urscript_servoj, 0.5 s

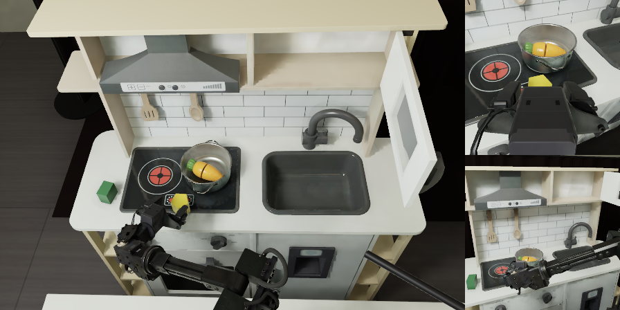R joints 62 -3 28 -67 76 111, 253 172 79, 82 -37 -44, -40 -91 1, 51. Camera -200 12 830, 61 3 -79, -2 -100 -5
servoj([1.0841, -0.0473, 0.4942, -1.1728, 1.3260, 1.9356])
rq_move(3)

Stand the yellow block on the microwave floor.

servoj([1.0771, -0.0117, 0.5029, -1.1872, 1.3059, 1.9851])
rq_move(0)
